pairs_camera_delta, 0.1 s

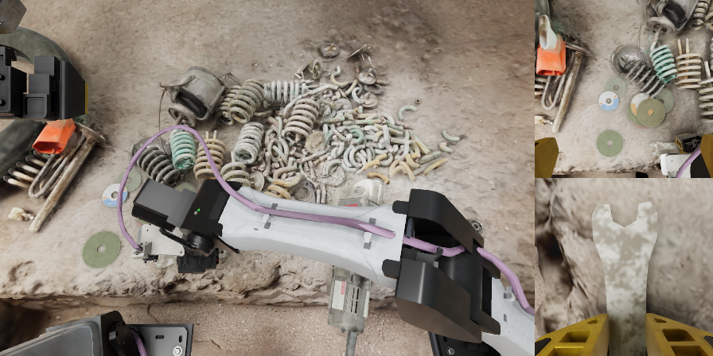R -142 145 562, -33 46 82, -9 -88 46, 22. L -279 -90 348, 1 1 100, 100 0 -1, 94. Camera 582, 0 -45 -89

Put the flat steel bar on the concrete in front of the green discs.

R: position x=+0 y=+2 z=+1 rotation rx=+0.8 ry=+0.4 rz=+0.2 grip=-22 | L: position x=+0 y=+0 z=+0
